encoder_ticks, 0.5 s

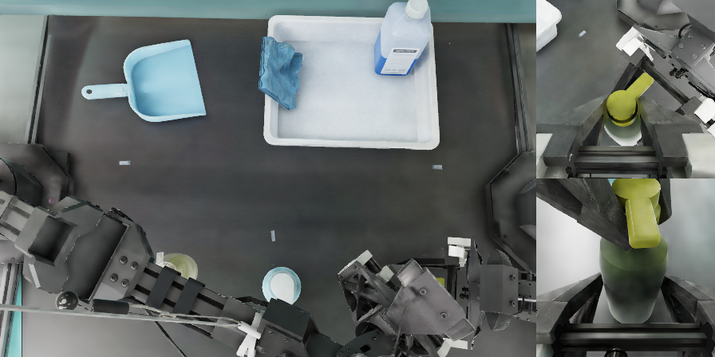R joints 61 5 69 75 -60 -16, -123 -192 68, 11 90 -41, 99 -12 -1, 52. L joints -23 55 -55 50 70 -72, -119 -189 140, 52 -59 -61, -76 -65 -2, 25. Camera -160 5 803, 26 1 -97, 2 -100 -1
2745,2101,2832,2901,1366,1865,52,1789,2671,1424,2612,2843,1229,25

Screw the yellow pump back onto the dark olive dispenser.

2745,2101,2832,2901,1366,1865,36,1789,2671,1404,2607,2856,1242,12
